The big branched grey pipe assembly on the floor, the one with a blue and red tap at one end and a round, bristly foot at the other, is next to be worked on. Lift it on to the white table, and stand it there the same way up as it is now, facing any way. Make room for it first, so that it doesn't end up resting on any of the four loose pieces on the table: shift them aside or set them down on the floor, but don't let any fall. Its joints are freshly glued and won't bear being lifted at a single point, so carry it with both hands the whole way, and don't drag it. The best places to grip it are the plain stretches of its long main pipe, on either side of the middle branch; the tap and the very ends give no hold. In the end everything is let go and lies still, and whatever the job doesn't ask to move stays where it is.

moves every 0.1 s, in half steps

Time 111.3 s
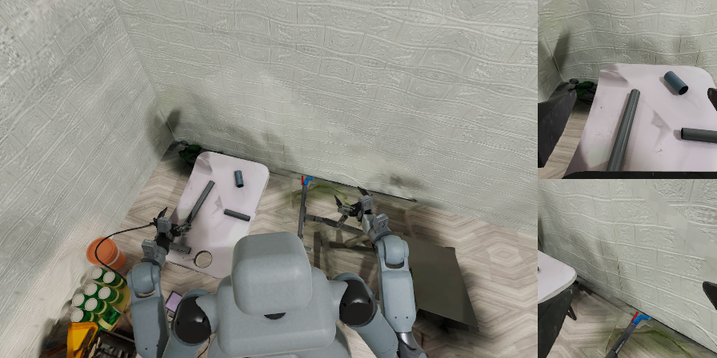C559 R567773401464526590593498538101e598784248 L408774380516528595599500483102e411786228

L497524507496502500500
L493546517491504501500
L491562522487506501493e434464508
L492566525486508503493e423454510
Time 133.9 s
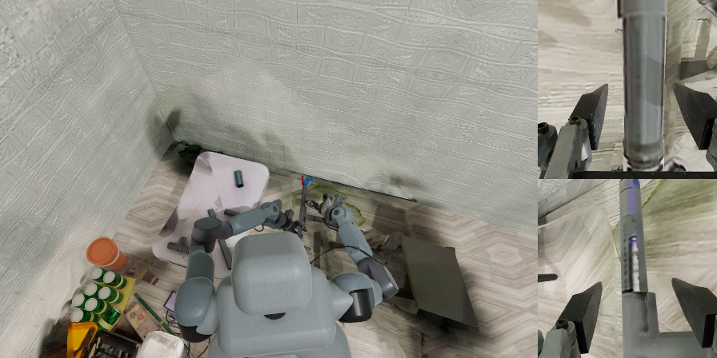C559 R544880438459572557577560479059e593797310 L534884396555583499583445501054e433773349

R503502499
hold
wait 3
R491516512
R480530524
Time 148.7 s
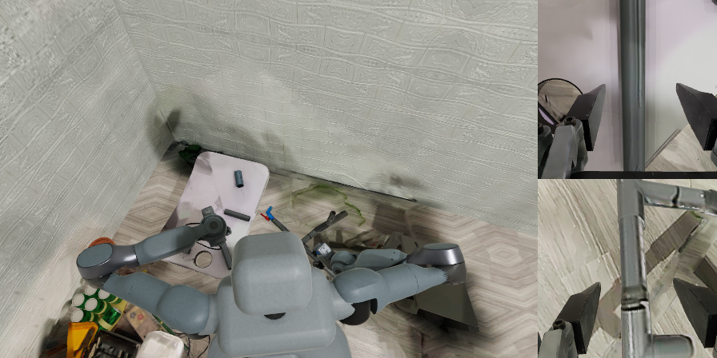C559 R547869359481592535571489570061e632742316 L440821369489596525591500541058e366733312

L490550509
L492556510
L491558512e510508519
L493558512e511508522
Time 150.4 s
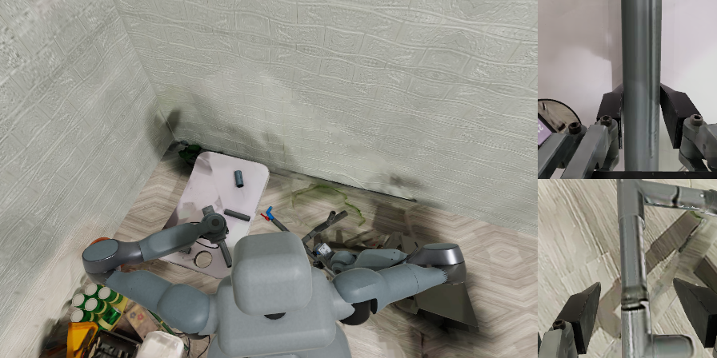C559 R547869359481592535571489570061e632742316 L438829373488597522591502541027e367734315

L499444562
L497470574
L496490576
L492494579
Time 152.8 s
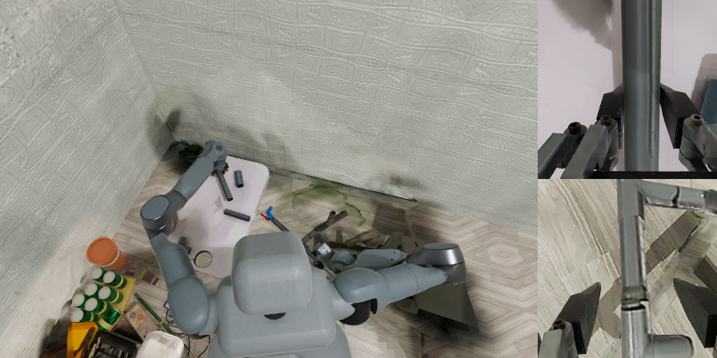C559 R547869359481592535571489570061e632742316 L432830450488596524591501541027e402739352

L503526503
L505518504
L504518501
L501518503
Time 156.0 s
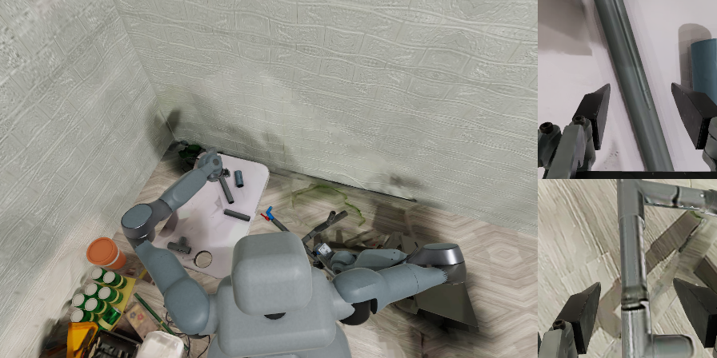C559 R547869359481592535571489570061e632742316 L436826445498593537599497511051e388735343

L519504462509538499500e461468467
L517506464507538498500e468460472
L509500467508538501500
L506500468508538501500
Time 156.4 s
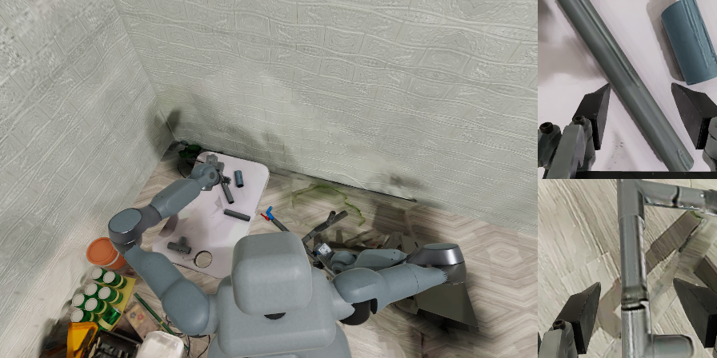C559 R547869359481592535571489570061e632742316 L439826438510590543598497483051e381729337

L511504466506538500500
L511502468504536500500e481464482
L508500469504536500505e486456486
L502498473506538500505
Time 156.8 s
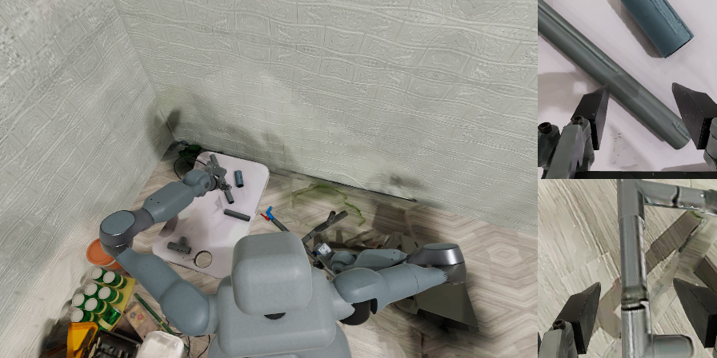C559 R547869359481592535571489570061e632742316 L442826432523588542590498456053e378724333

L501502470504536500505
L503502471504536500500
L505498472504536500500e499464497
L502498473504536500500e502462501
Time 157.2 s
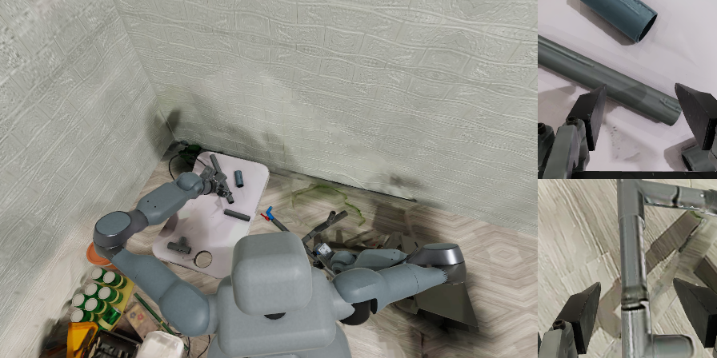C559 R547869359481592535571489570061e632742316 L443826426535586537575499434057e376720331

L500500474504538501500
L501500475502536501500
L501498477502536501500
L503496477502536501500
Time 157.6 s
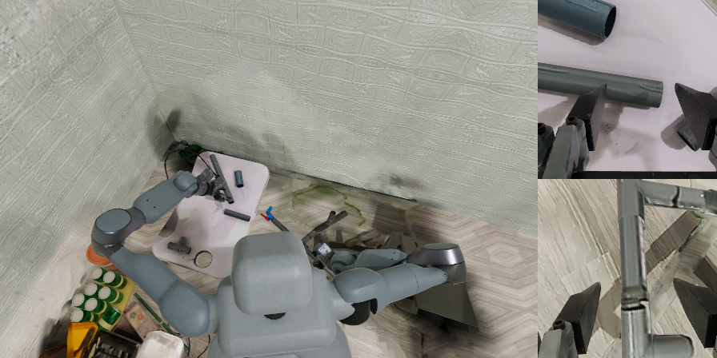C559 R547869359481592535571489570061e632742316 L444826420544585528554500416057e377716331

L501498477501536503500
L501498477501536503500
L501496477502536501500
L501496477502538501500e505506509
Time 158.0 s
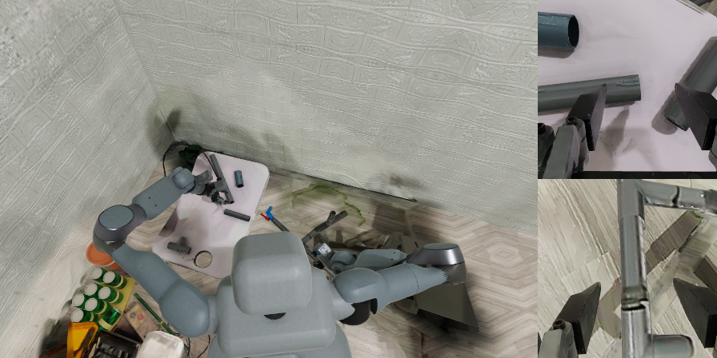C559 R547869359481592535571489570061e632742316 L445825414549586516529501404057e379714333

L501496477501538503500e507508509
L504494478502536501500
L505494476500536500500
L503496475499534502500
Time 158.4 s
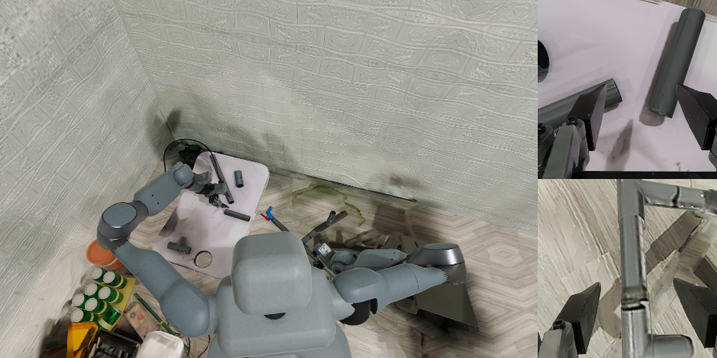C559 R547869359481592535571489570061e632742316 L445824409551586502502501400057e381715336

L500496478499530502500
L500496478499526502500
L498496484501522503500
L501496487502520501500
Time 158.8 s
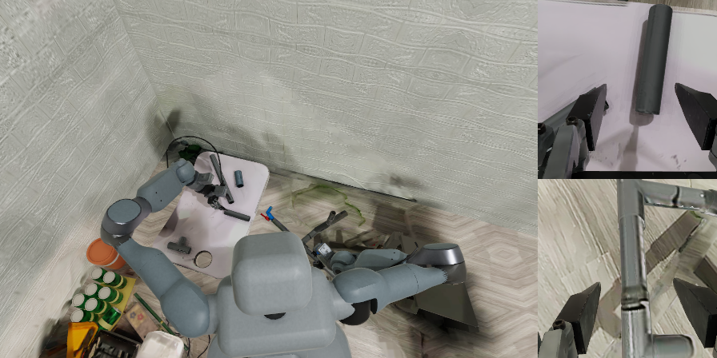C559 R547869359481592535571489570061e632742316 L445823404550586492483501401057e383714338

L500498494500512500500
L498498493499508502500
L498498488499512502500e500508500
L501498486500516500500e499508502
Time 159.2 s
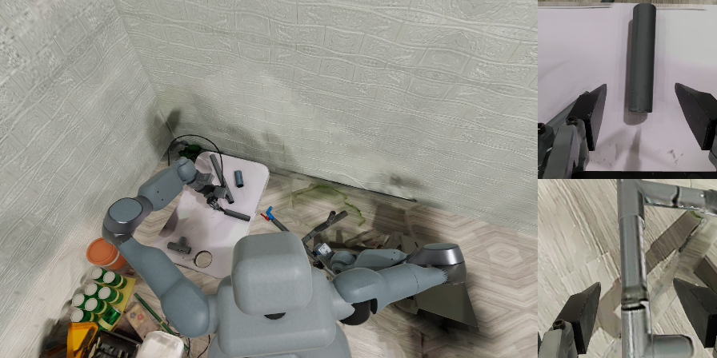C559 R547869359481592535571489570061e632742316 L445822402548587488474501403057e384714339

L505496487501514498500
L500498494500508500500
hold
hold
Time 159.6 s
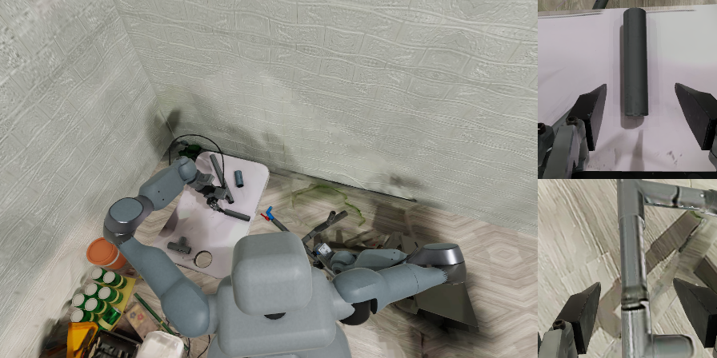C559 R547869359481592535571489570061e632742316 L445822401548586485469501405057e384715339

hold
hold
L512522496
L524544494
L531560487
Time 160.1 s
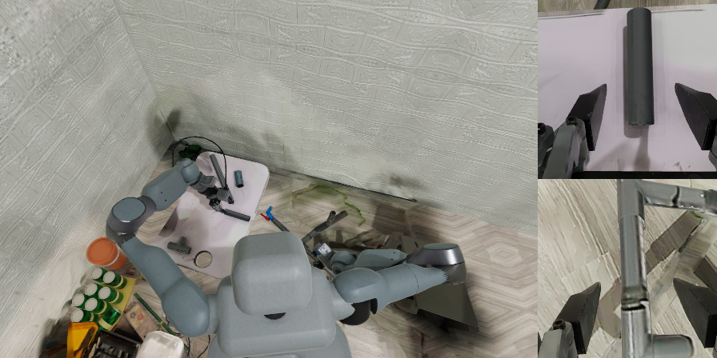C559 R547869359481592535571489570061e632742316 L448827401548586486469502405057e385717341

L534564485
L527560485
L526552484e508536507
L512530492499498502460e502524501
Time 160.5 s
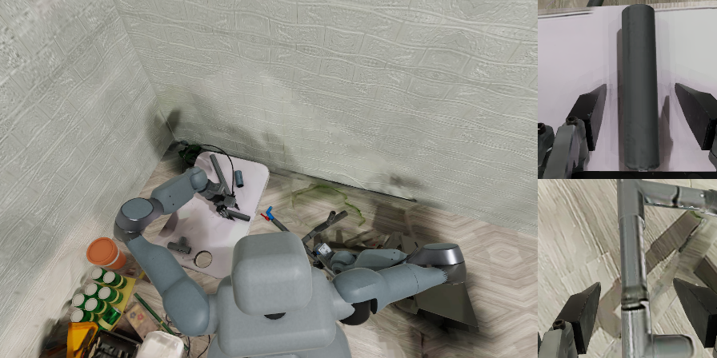C559 R547869359481592535571489570061e632742316 L453838398548587485469501405052e387722343

L507510498500498500460
L501500503500500500460
L499500502500500500473
L499500502500500500476
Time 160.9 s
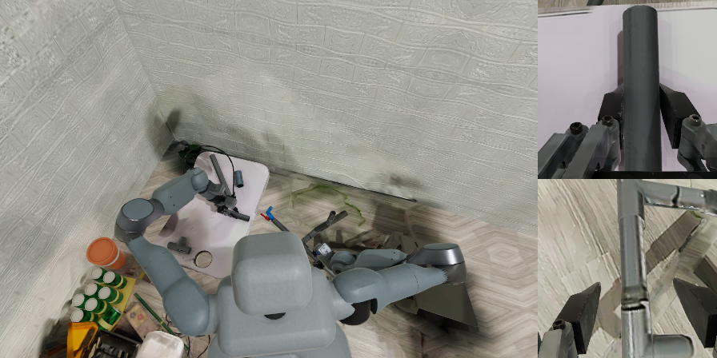C559 R547869359481592535571489570061e632742316 L454838398548587485470500405026e387723343

L502498501500500500476
L500498500500500500476
L496474499
L492450499
L468446498
L447458492
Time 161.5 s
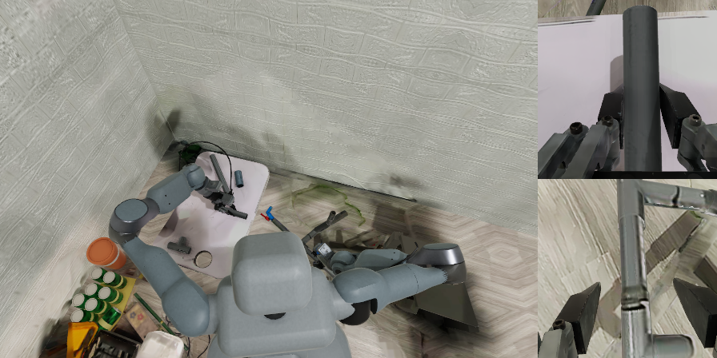C559 R547869359481592535571489570061e632742316 L450830398548587485469501405026e384720340

L432480488e462502459
L428496487e465512463
L430502487
L427500488
